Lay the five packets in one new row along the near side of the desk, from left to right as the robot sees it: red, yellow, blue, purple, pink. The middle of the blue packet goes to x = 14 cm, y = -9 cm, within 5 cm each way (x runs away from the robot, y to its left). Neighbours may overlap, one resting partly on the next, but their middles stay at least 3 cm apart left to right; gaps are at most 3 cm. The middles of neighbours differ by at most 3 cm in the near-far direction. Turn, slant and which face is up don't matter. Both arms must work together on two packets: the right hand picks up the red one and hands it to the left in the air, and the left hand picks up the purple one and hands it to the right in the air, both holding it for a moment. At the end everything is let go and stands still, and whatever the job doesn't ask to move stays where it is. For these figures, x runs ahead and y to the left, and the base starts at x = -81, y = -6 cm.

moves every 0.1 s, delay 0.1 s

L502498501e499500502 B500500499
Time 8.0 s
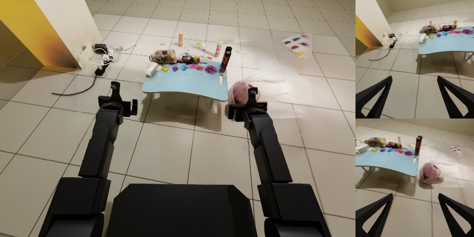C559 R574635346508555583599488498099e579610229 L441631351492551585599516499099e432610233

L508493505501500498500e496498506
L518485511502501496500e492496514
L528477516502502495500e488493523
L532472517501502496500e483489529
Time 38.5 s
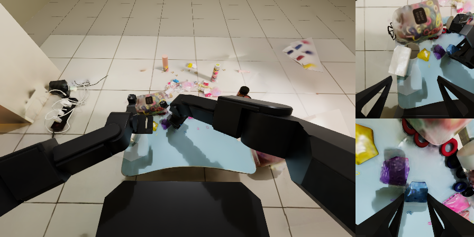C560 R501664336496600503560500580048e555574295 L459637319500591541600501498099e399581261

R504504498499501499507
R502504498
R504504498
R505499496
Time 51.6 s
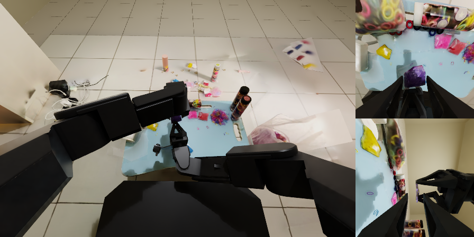C560 R497639325482498598502400498033e565593276 L498639331500600502599500515051e440575294

R501495525
R501497515500502500495
R502496510500502500495
R502495507500501500494
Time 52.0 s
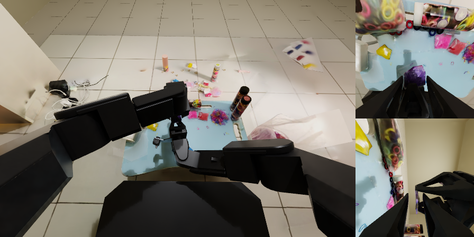C560 R497638331483497599501400498029e563591278 L498639331500600502599500515051e440575294

R502494506501500500494
R502495505501500501494
R502496504500501501494
R502497504500501500494
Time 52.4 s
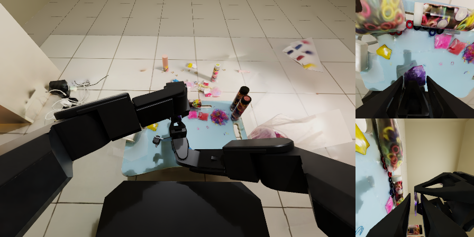C560 R497638332483497599501400497020e563591279 L498639331500600502599500515051e440575294

R502496503500500501494
R501497503500500501494
R501499501500500500495
R501500500500500500495
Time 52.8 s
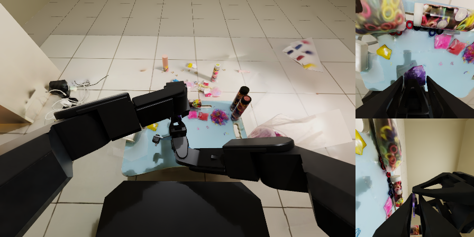C560 R497637333484497599501400497012e563591279 L498638331500600502599499515051e440575294

R500499500500500500495
R500499500500500500495
R500499500500500501495
R500499500500499501495
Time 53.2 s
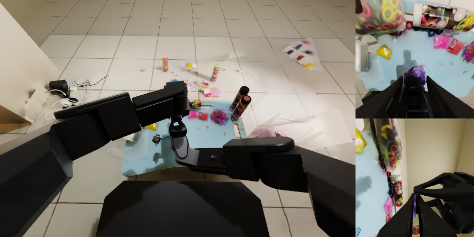C560 R497637333484498599500400498007e563591279 L498638331500600503599499515051e440575294

R500499500500500501495
R500499501500500500495
R499500501500500500507
hold
